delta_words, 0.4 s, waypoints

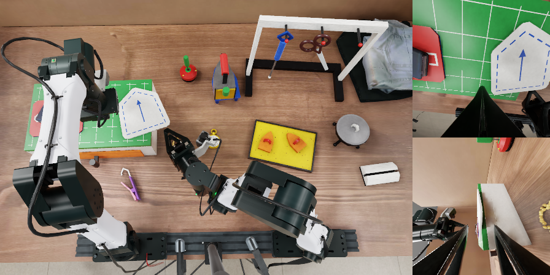R -107 789 270, -56 10 82, 5 99 -9, 42. L -271 738 310, -1 100 3, 98 0 17, 0. Camera 903, 0 95 32, 100 0 0

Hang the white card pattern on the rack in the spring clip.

R left 23 down 3 away 35 tipaway 0 open 1 L right 0
